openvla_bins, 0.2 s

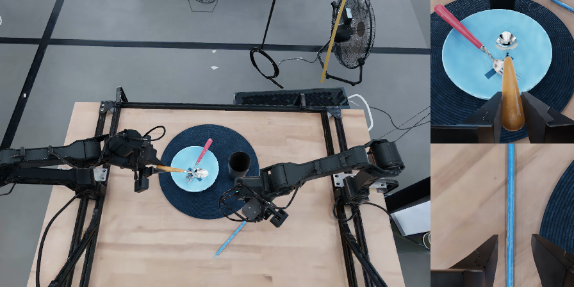R 126 221 954, -21 59 78, -73 -62 28, 28. L -177 81 962, 71 27 65, 5 90 -43, 17. Camera 1034, 1 -43 -90

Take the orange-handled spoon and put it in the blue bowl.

128 132 135 128 130 127 91 128 128 129 129 127 128 0
